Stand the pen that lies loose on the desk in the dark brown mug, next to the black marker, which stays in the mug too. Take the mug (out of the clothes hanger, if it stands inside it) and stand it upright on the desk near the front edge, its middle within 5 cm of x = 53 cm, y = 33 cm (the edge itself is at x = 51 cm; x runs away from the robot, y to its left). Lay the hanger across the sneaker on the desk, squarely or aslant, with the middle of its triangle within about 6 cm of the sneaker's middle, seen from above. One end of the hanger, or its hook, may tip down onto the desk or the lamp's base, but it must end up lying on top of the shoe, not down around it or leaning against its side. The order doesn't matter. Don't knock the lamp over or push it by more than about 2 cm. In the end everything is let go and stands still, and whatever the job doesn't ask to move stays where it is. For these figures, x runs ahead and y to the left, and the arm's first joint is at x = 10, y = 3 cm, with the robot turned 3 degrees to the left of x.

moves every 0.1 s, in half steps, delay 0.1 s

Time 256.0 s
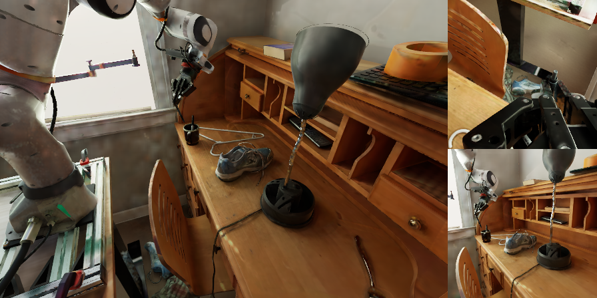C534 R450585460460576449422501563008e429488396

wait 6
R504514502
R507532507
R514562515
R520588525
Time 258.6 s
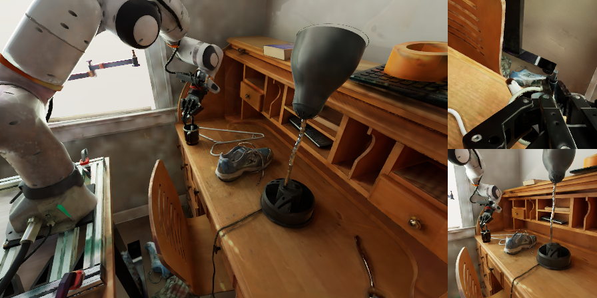C534 R456610467459576450422500563008e438504405

hold
hold
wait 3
R498498501500500500517
R498498501500500500517
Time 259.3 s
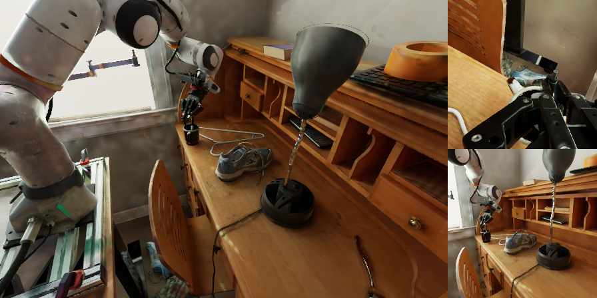C534 R456610467460576450422501563008e438504405

R498498501500500500517
R498498501501500502507
hold
hold
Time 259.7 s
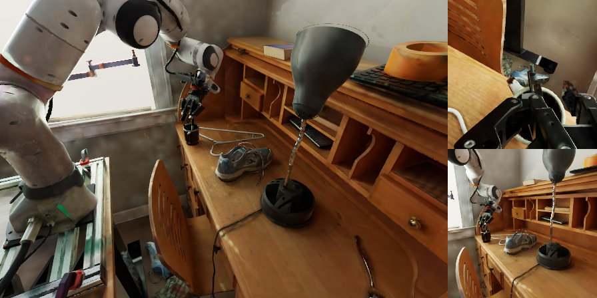C534 R456610467460576450422501563025e438504405

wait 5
R503486505
R508472509
R513456513
R516444514
R531450504503508493500
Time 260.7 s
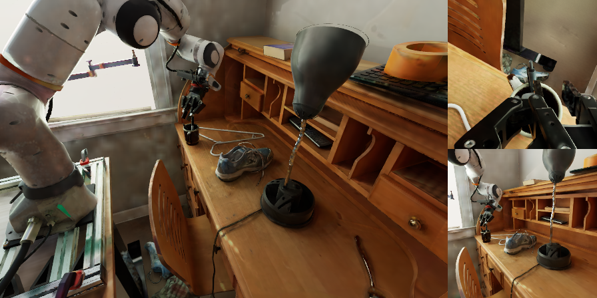C534 R458607469460577451423500563025e438503405

R543462494507514489500
R569482478513528475500
R590498467521540466500
R614520460528554454500
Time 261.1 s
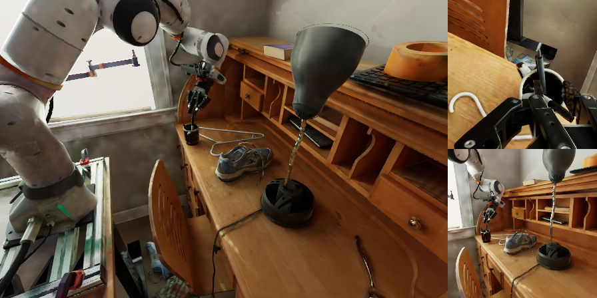C534 R469603471464584460429503571025e438500402

R625534455531560448500
R626548459530562446500
R616556467528560447500
R598560479525554454500
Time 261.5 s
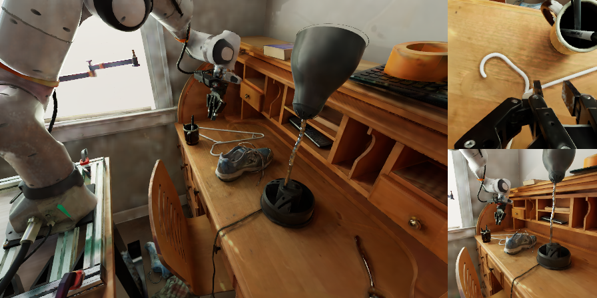C534 R493610469481597486455504589025e438494394

R584562488522546460500
R565560490515534472500
R552558493510526478500
R535554495503514486500
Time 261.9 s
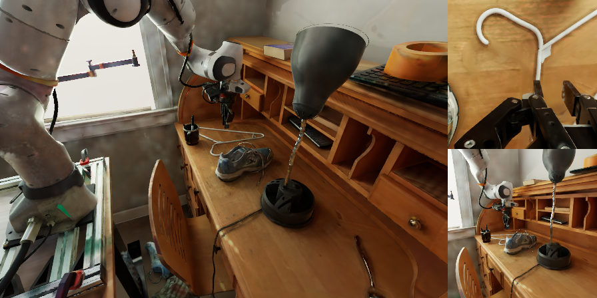C534 R505618469495600499473499596025e438494392

R521550499499508491500
R508536497497504495500
R505520497
R505510497
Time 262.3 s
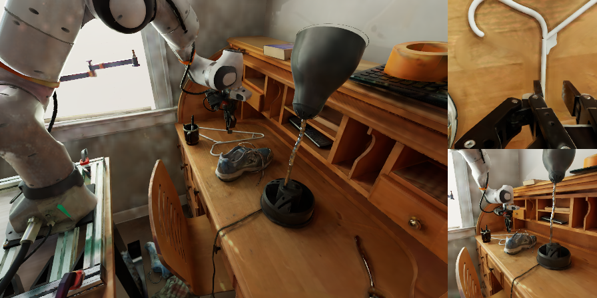C534 R508625469498600501478498598025e440496393

R507504496
R507504496
R505506497
R503506498
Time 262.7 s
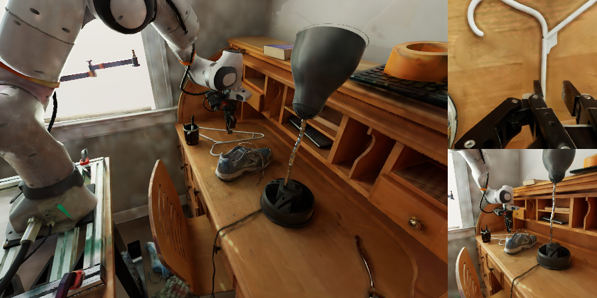C534 R508625469498600501479499598025e440497393

R502504499
hold
hold
hold
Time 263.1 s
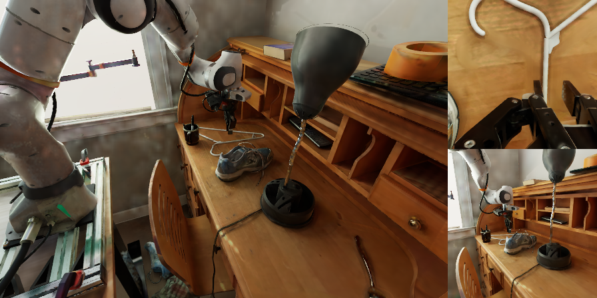C534 R508625469500600500479500598025e440497394

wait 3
R501512502
R502526503
R506542506
R507552507
R508550509
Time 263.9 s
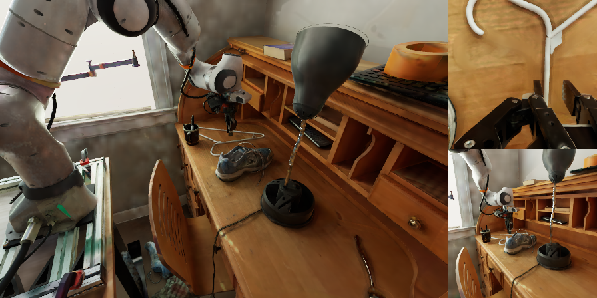C534 R509628469500600500478500598024e441499395

R506544510
R505536508
R504522507
R505518504
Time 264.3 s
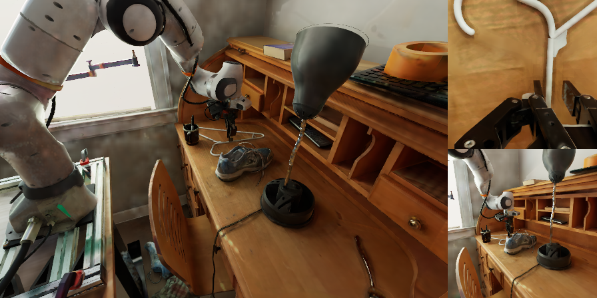C534 R509635470499600500478500598024e444503397

R504514502
R503514501
R501518502
R501518502
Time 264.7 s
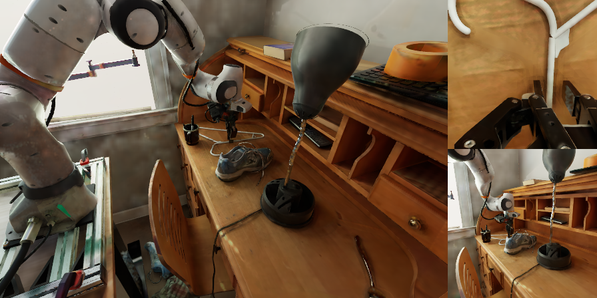C534 R510638470499600500478500598024e444505397

R501516502
R501510502
R501506502
R500506500
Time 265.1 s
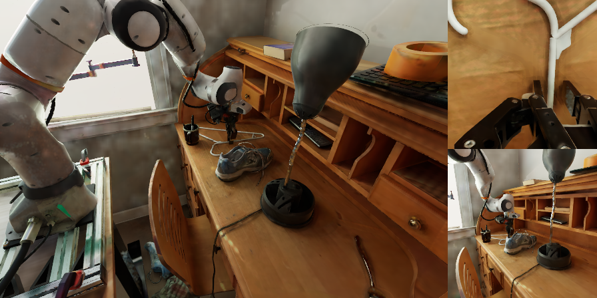C534 R510639470499600500478500598024e445506398

R500506500
R500506500
R500506500
R500506500
R499506498
R499506498
R499506498
R499506498
R499506498
R499506498
R499506498500498500475
R499506498500498500475
R499506498500498500479
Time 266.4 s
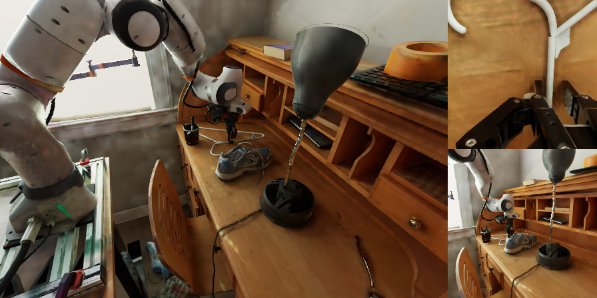C534 R510639471500600500478500598016e445506398

R499506491498500501488
R500506488498500501493
R500506488498500501493
R500506488498500501493
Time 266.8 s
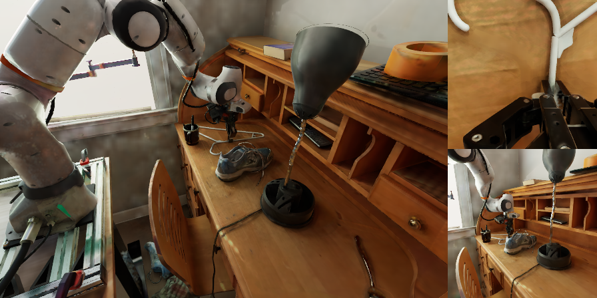C534 R510639472500600500478500598007e444506398

R500506488
R500506488
R500506488
R500506488
R500494488
R500482488
R500462488
R500442488
R500434488
R496428490
R493436488
R490448487
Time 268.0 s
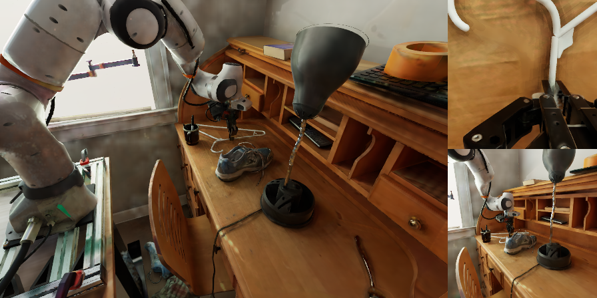C534 R511636472502600500478500598007e444505398

R485458488
R483464487
R483466487
R483466487
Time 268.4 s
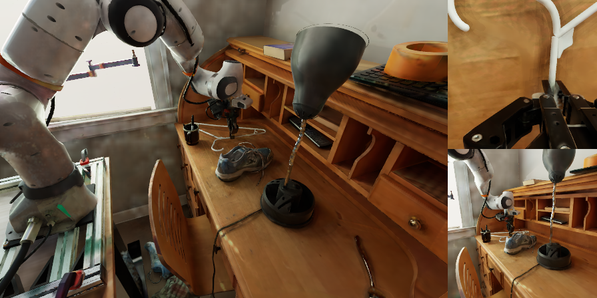C534 R512634472502600500478500598007e443504398

R485468491
R486476492
R487486494
R491496494
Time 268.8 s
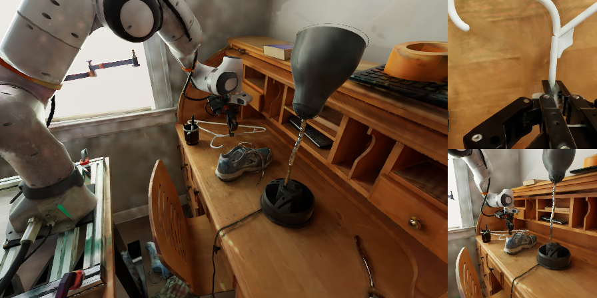C534 R510630471501600499479501598007e442501397

R495504496
R499506498
R504504502
R505502504
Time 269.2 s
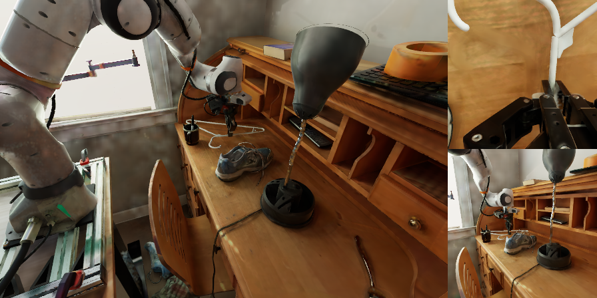C534 R509630470499600499478501598007e442500396

R504502507
R504502507
R506502506
R506502506
R505502504
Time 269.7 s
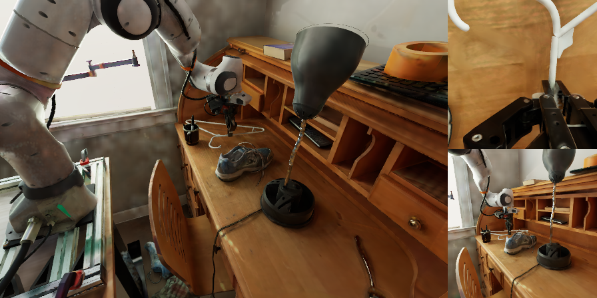C534 R509630470499600499478501598007e442500396

R505502504
R504502502
R504502502
R504504502
R500498493500506500493
R498492485498510501493
R490470466497524499493
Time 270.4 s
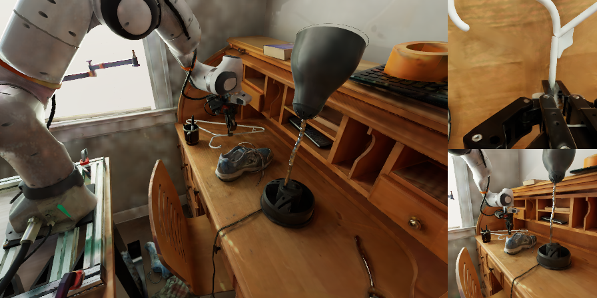C534 R509630470500600500478500598007e441500396

R482448448494538499493
R476420416489556497493
R470400391486568497493
R475396365485572498493
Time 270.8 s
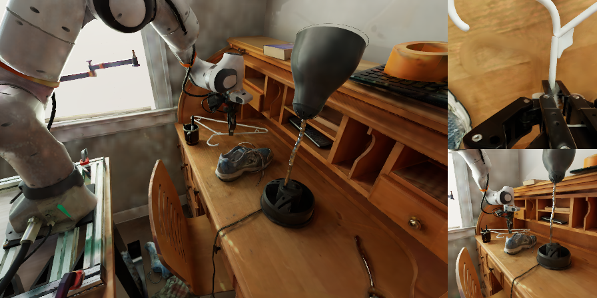C534 R510625465500600499496501600007e439495394

R479398350485570498493
R490412341487556499493
R500424337490542499493
R507438338493526500493
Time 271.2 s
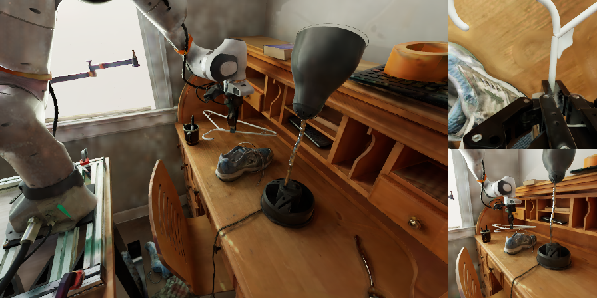C534 R512611446500600495526505597007e431485387

R513446339494516501493
R512452342495508503493
R514456345498504504493
R511464359
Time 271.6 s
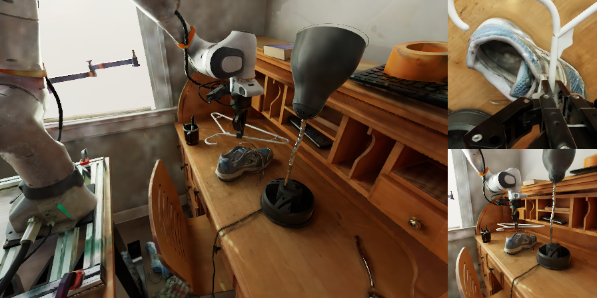C534 R518605423500600493534507594007e426479379

R507470371
R498488402
R490504428
R485522460
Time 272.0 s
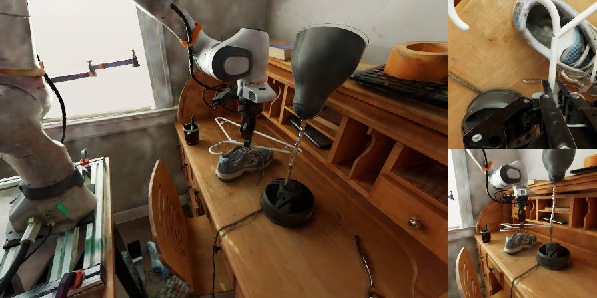C534 R523602405500600493535507593007e425477374

R484534482
R487542494
R492550498
R494548499
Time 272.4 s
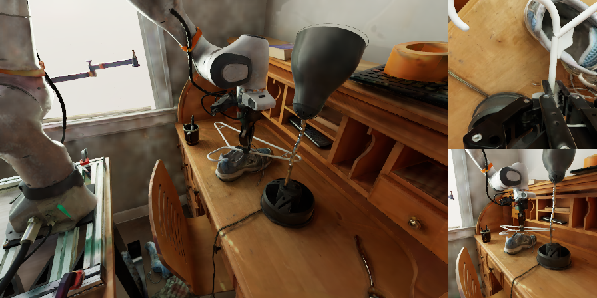C534 R521606401499600492535508594007e426477373

R496544498
R498530497
R498516497
R500506496
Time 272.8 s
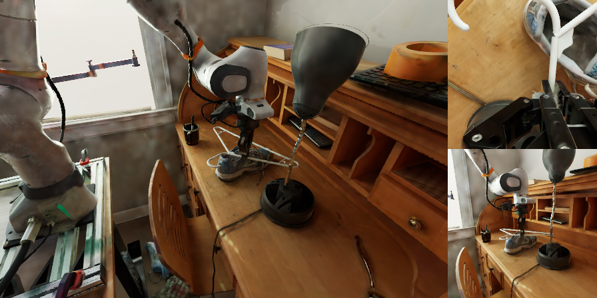C534 R521612402498600493534507594007e429479374

R500500496
R500500496
R500500496
hold
hold
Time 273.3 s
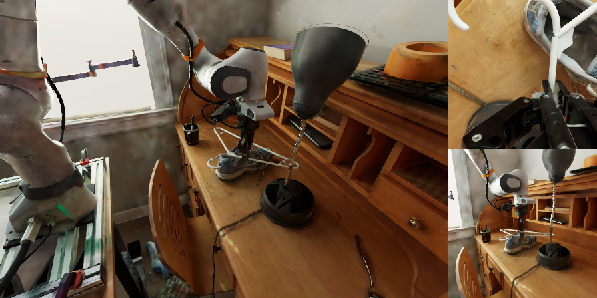C534 R521613401499600493535507594007e429479374

hold
hold
hold
hold
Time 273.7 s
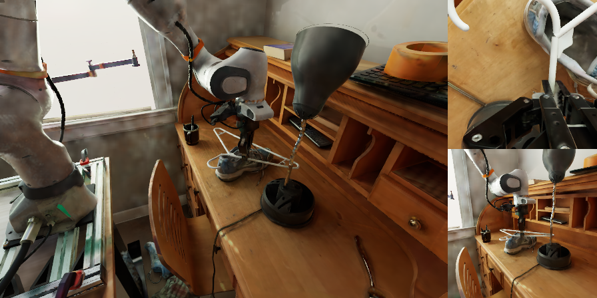C534 R521613401499600493534507594007e429479374

hold
hold
hold
hold
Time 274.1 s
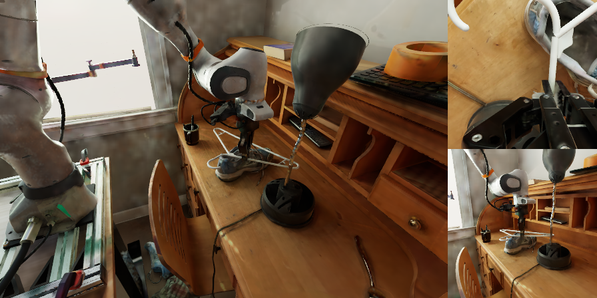C534 R521613401499600492534508594007e429479374

hold
R498498501499502498518
R498498501499502498518
R498498501500500500518
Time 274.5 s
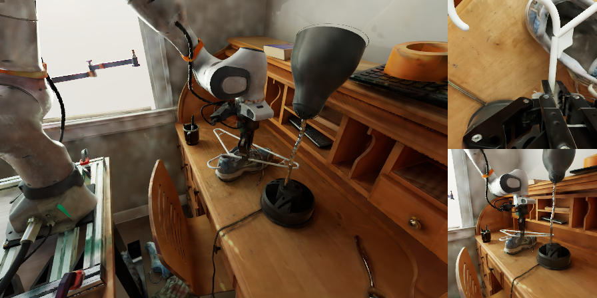C534 R521613401499600492534508594012e429479374

R497498499500500500508
hold
hold
hold
hold
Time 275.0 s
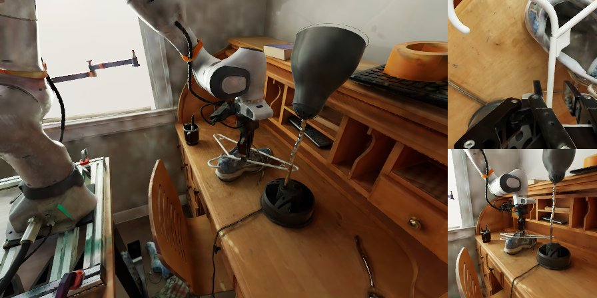C534 R521613401499600492534508594025e429479374

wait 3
R501486502
R501472502
R498450504
R493432504
R473410503499500503522
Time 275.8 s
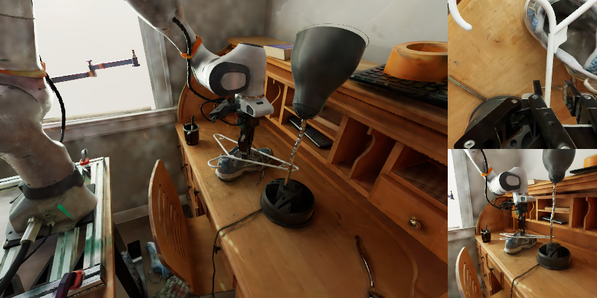C534 R521609401501600492535507594025e426477373

R454394503499500503522
R438382503500500504540
R428374502500500504540
R428386502500502504538
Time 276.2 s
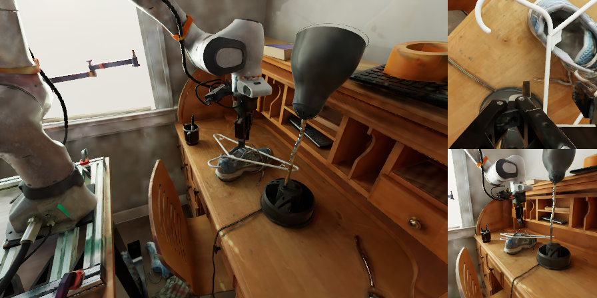C534 R517592401501600491534509594056e415472371

R434402504502502503528
R447432505503502505519
R457454506503502505510
R470478509503502505500
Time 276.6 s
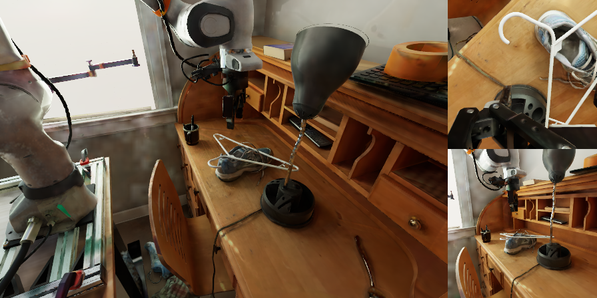C534 R510579400502599490534509594084e405468368

R480492510503502505500
R487500513503502505500
R490502514503502505500
R491500513503500505500
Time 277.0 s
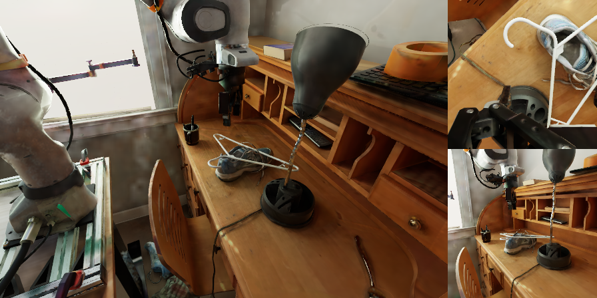C534 R508577400501599490534509593084e402467367

R495500510
R497498507
R502498503
R504496500
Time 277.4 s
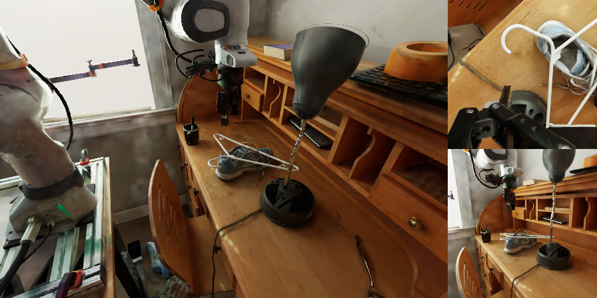C534 R506578401499600491535509593084e402467367

R506496499
R506496499
R506498499
R506500499
